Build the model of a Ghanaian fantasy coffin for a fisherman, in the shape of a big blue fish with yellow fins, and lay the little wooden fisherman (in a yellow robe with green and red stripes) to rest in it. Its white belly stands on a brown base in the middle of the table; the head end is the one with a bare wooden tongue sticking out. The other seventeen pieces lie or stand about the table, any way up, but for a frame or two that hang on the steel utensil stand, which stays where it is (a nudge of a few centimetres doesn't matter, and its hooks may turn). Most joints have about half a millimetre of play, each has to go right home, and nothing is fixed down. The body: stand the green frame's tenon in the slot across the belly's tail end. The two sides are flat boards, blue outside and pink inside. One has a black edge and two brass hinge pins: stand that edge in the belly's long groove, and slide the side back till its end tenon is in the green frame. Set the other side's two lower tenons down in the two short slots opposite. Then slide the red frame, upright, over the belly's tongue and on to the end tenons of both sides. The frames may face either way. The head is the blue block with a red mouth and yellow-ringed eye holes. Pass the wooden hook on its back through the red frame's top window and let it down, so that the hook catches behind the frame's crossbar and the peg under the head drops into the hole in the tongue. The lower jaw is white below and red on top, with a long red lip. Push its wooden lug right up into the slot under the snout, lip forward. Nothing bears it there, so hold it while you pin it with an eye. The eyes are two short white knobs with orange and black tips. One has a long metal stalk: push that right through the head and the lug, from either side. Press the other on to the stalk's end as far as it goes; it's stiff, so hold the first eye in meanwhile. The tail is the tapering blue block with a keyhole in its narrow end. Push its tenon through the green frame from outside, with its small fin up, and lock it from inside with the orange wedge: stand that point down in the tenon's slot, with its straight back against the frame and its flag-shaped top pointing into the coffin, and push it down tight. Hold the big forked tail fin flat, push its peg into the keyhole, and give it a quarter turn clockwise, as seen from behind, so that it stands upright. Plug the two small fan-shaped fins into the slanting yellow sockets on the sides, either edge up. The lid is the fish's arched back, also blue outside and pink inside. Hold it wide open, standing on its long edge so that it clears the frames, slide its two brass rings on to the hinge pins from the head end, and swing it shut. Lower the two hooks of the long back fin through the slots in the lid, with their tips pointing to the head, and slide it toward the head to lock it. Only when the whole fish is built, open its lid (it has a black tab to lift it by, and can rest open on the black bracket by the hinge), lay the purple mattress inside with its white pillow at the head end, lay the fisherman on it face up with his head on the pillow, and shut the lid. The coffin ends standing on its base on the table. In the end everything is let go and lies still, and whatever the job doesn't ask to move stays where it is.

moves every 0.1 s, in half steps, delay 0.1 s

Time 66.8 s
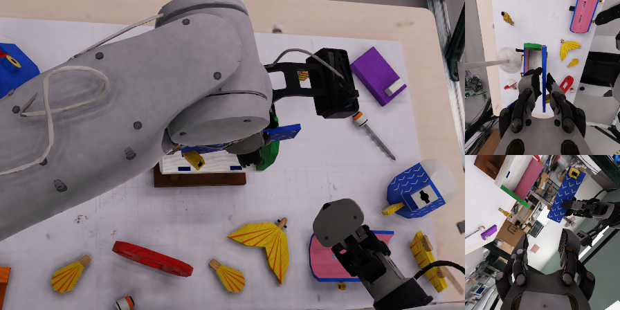C568 R574651282452528583439421492071e672596241 L548651301542590511519503402007e457603252

R499522496496482489513 L487568503495508513494e506488520
R499526504499482487500e504478528 L494570499495508511494e509488523
R498542518501482488500e493488539 L497566503497506512494
R489554532503480488500 L508564502498506510494
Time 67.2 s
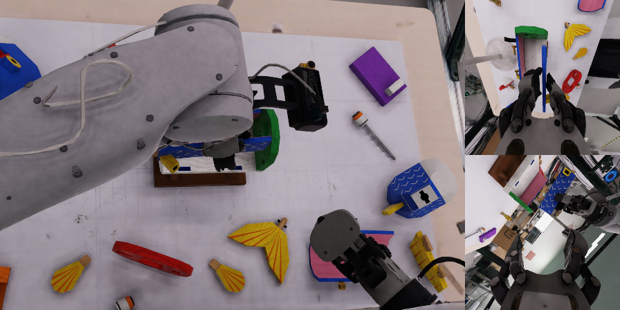C568 R573656280445534576435425486089e673593243 L544665302533594507515502401007e458602254

R487554538505484489500 L514556501496506507494
R490536525504490493500 L511538498497504505494
R492530519501492494500 L511526498
R494530517501490494500e482500537 L513522499500504502494
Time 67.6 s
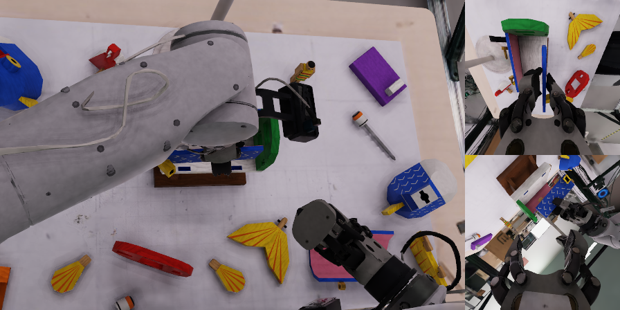C568 R572666285440537571432430479089e671593248 L546675302528596505512501401007e463604256

R496526520503492495500e480498543 L511522498e515496514
R495520515503492495500 L511518498498502502494e513494513
R494516511503494497500 L506514501
R496516509 L508510500500502502494
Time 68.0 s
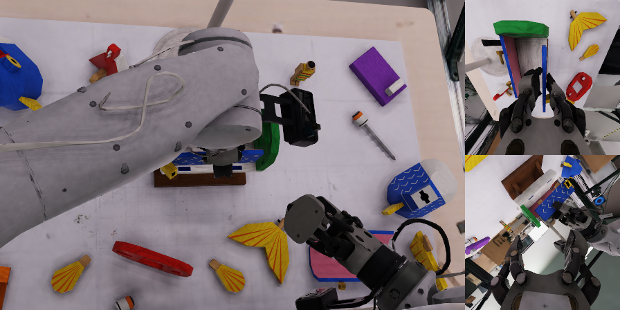C568 R571671288438539568430433474089e668593254 L547679302527596503511500401007e466604258

R497510505e484496527 L506506499
R498504502e485492531 L509506498
R496498501 L510510500
R495498503 L513512499
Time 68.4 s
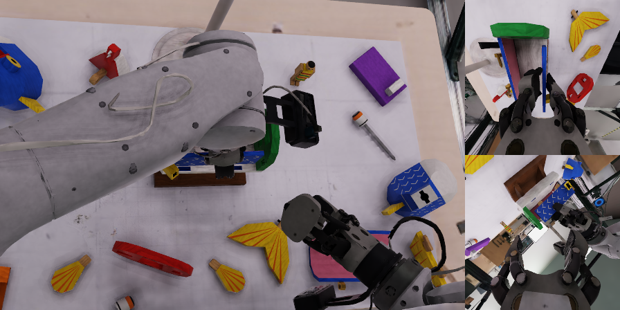C568 R571673289438539568430434473089e666593257 L548681303526597503510500401007e467604258

L511510498
Re492494519 L507506495
Re492492517 L505502495
L505502497
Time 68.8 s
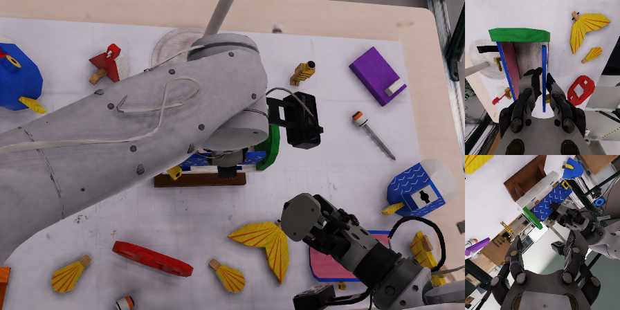C568 R571673289438539568430434474089e665593259 L549682303526597503510501401007e469605259

L505500497
L503500497
L503500497
L503500497
L503500497
L503500497
L503500497
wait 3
